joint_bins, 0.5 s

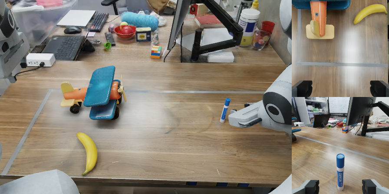R joints 1 18 -16 -141 123 130 -111, 517 -315 125, 75 43 -50, 50 -87 0, 55. L joints 29 14 -6 -114 0 127 158, 551 479 254, 0 -4 -100, -100 0 0, 77. Camera -151 19 736, 77 2 -64, 2 -100 0

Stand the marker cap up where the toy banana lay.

done
